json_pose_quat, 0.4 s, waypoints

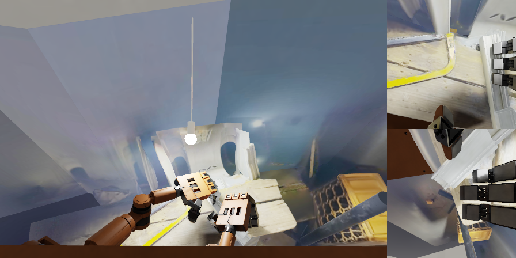R 311 -194 54, -50 -27 -83, -35 93 -9, 31, tips -131 -51 134, -151 -107 126, -102 -114 123, -82 -140 111. L 373 -5 83, -36 38 -85, 88 -17 -45, 114, tips -133 41 141, -207 170 112, -182 201 108, -152 224 100. Base. Camera 84 -1 981, 66 0 -75, 0 -100 0
{"right": {"position": [0.311, -0.194, 0.054], "rotation": [0.279, 0.157, -0.943, 0.095], "gripper": 0.031, "thumb": [-0.131, -0.051, 0.134], "index": [-0.151, -0.107, 0.126], "middle": [-0.102, -0.114, 0.123], "ring": [-0.082, -0.140, 0.111]}, "left": {"position": [0.373, -0.005, 0.083], "rotation": [0.269, -0.765, -0.584, 0.030], "gripper": 0.114, "thumb": [-0.133, 0.041, 0.141], "index": [-0.207, 0.170, 0.112], "middle": [-0.182, 0.201, 0.108], "ring": [-0.152, 0.224, 0.100]}, "base": [0.000, 0.000, 0.000]}

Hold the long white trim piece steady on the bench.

{"right": {"position": [0.310, -0.195, 0.053], "gripper": 0.046, "index": [-0.153, -0.110, 0.128], "middle": [-0.121, -0.131, 0.128], "ring": [-0.099, -0.157, 0.116]}, "left": {"rotation": [0.269, -0.765, -0.584, 0.031], "thumb": [-0.132, 0.041, 0.142], "index": [-0.208, 0.171, 0.112], "middle": [-0.183, 0.201, 0.108], "ring": [-0.153, 0.225, 0.099]}}
